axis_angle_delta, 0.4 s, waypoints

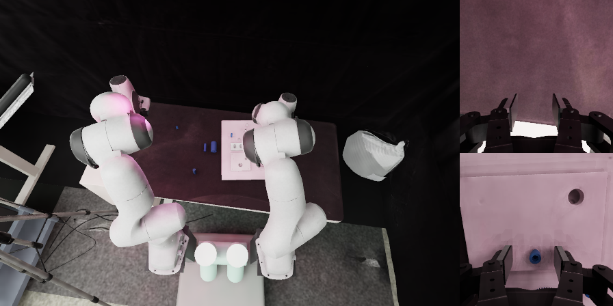R 573 -277 47, 0 0 -100, 0 100 0, 42. L 568 462 121, 0 0 -100, -100 -5 0, 36. Camera -163 -20 1209, 47 0 -88, 3 -100 2

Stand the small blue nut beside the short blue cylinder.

right position: 0.1 0.0 -0.1; rotation: -0.07 0.16 -0.99 2.6; gripper: 4.2
left position: -0.1 0.0 0.0; rotation: 0.88 -0.22 -0.43 0.4; gripper: 3.6
